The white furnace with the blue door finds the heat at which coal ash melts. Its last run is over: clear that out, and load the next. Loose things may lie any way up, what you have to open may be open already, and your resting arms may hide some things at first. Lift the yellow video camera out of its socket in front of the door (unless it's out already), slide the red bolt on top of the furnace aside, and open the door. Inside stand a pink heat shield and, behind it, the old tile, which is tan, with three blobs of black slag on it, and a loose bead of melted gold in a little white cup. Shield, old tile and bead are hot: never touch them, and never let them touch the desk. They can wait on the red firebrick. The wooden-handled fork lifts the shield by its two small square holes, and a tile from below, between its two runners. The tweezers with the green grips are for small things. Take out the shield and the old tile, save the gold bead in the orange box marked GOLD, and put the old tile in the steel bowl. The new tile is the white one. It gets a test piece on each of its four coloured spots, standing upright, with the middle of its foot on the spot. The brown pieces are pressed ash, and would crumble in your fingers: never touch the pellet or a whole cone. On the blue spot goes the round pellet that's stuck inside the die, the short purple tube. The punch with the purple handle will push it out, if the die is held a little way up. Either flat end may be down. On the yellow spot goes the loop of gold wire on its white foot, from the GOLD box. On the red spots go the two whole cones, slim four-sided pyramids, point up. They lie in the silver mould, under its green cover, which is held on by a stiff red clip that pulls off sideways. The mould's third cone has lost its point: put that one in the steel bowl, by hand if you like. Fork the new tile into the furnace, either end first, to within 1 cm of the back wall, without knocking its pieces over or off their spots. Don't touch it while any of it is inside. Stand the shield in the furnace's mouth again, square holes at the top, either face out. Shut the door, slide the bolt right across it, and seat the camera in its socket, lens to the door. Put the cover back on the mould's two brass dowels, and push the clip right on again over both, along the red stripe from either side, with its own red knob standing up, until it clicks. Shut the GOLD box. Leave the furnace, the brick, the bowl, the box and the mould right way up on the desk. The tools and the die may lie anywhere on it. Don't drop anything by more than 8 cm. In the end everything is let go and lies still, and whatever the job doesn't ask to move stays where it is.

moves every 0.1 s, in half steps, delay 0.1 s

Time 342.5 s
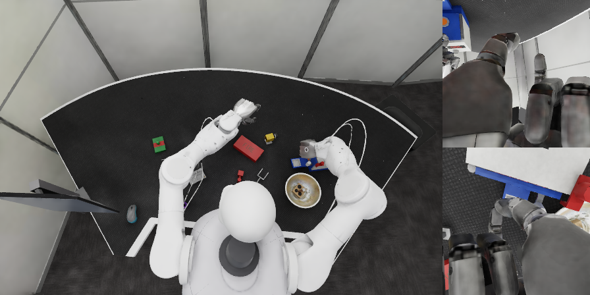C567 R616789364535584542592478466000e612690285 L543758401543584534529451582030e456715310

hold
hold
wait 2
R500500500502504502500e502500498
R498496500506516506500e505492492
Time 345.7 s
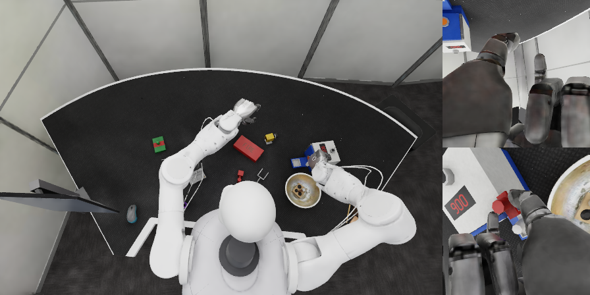C567 R630785346567571522530500405029e621681267 L543758401543584534529451582030e456715310

R502504502500500500476
R500500502500500498492
R500500500500500498494
R502500500500500500494
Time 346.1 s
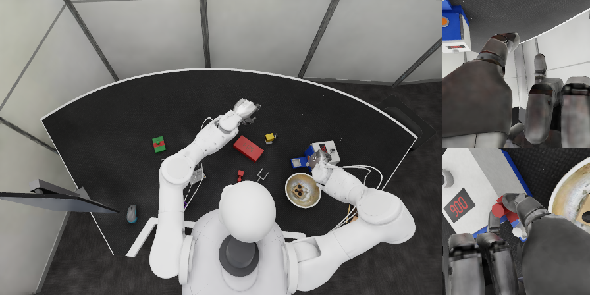C567 R630785346567571522530500405015e622682267 L543758401543584534529451582030e456715310

R502500500500500500494
R499500512
R496500524
R496500526
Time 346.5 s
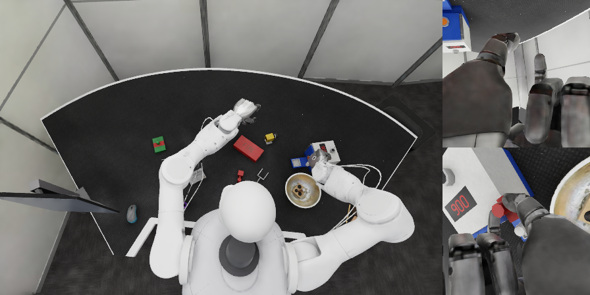C567 R630785348567571522530501405015e621682268 L543758401543584534529451582030e456715310

R499500516
R499500508
R499500508
R500500504
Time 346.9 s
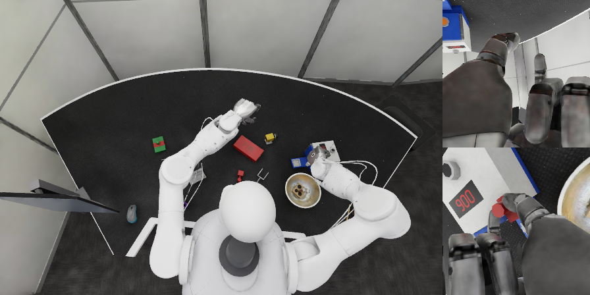C567 R630785351568570522530500405015e620683270 L543758401543584534529451582030e456715310

Re506506496
R500500500500500500520
R500500500500500500520
R500500500500500500513
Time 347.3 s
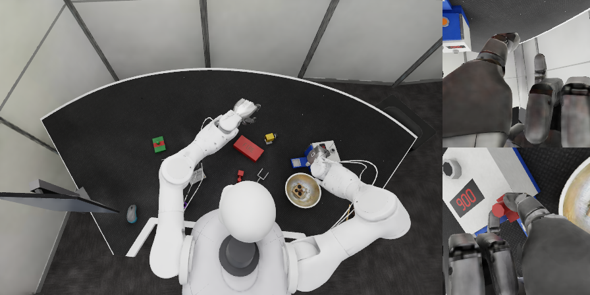C567 R630785351568570522530500405023e621683270 L543758401543584534529451582030e456715310

hold
hold
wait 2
R492492497
R484484495
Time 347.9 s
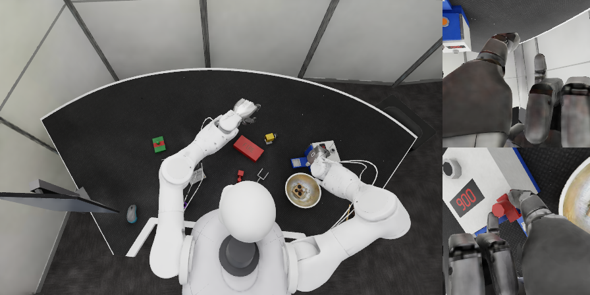C567 R629785351567571522531500405030e621683270 L543758401543584534529451582030e456715310

R482480495
R484480495
R484480495
R481480493
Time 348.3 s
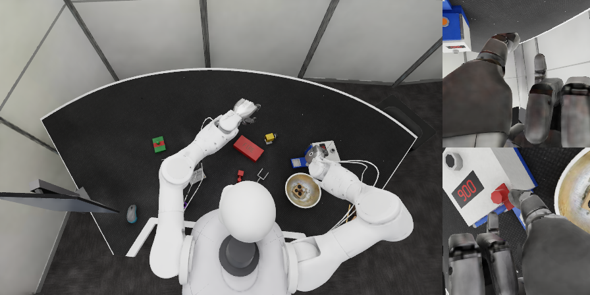C567 R625781350567571522531500405030e620681268 L543758401543584534529451582030e456715310

R481480493
R486484495e507498485
R494492498e509504489
hold
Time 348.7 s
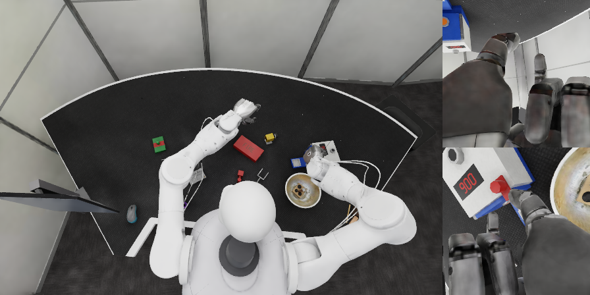C567 R622778349567570522530501405030e621679266 L543758401543584534529451582030e456715310

hold
hold
R496502502e500502502
R489508509500498500500e501510510
R479514516500496498500e501518518
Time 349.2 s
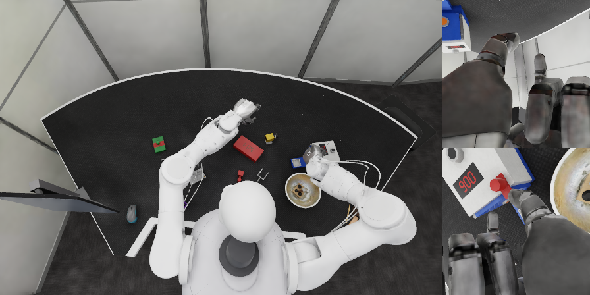C567 R621778349567571522531500405030e621680266 L543758401543584534529451582030e456715310

R468522522500494498500e500528524
R458528529e500538530
R452534530500496500500e500546534
R448538530502494500500e500552534
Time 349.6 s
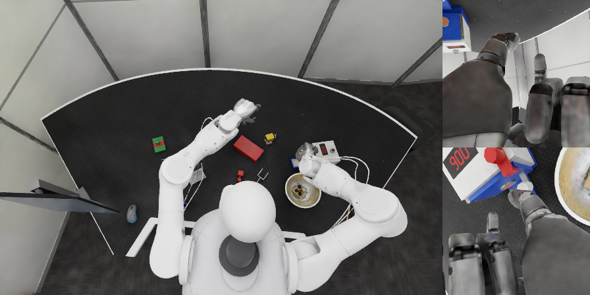C567 R613783355567570525534500406030e621687272 L543758401543584534529451582030e456715310

R446542530e500562532
R448544526500500504500e500568528
R453548521502504506500e500572524
R461548517502508504500e499576518
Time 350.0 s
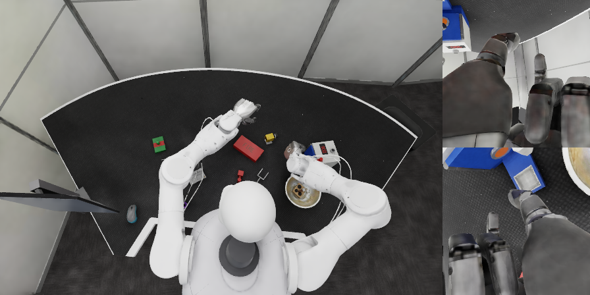C567 R602792361566571526536502407030e621700278 L543758401543584534529451582030e456715310

R471550508500510504500e501578510
R482548503500512506500e500576502
R494546500498516504500e500572498
R506546494496518502500e499568492
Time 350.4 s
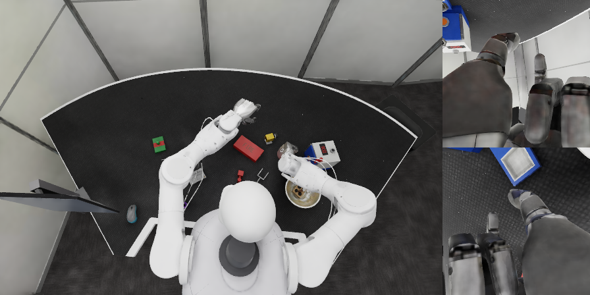C567 R597802363565573521527504404030e621716280 L543758401543584534529451582030e456715310

R513544489498518502500e499562488
R519540487498518502500e501554484
R523536482496518502500e501546484
R523530482496514500500e501536486
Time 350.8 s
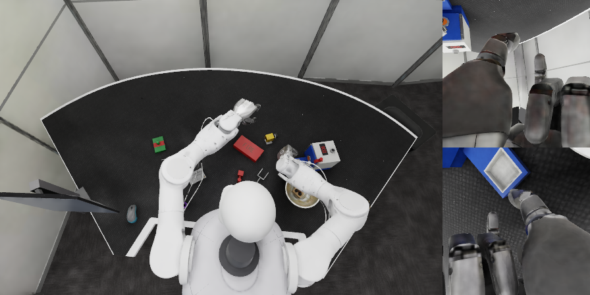C567 R599811361566574511514502401030e621729278 L543758401543584534529451582030e456715310

R519522487498510498500e499526490
R511512491498506500500e500514494
R504504496e500506498
hold
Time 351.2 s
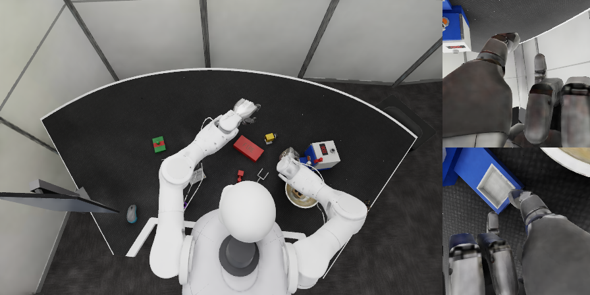C567 R603815358566575505508500400030e621734276 L543758401543584534529451582030e456715310

hold
hold
hold
R502502500500500500539
R502504500500500500539
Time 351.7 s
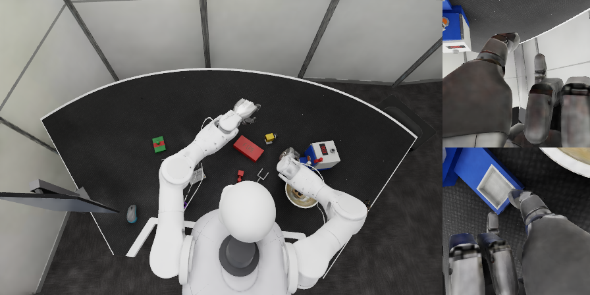C567 R603815358566575505508500400040e621734276 L543758401543584534529451582030e456715310

R502504502500500500520
hold
R506508502
R510512501
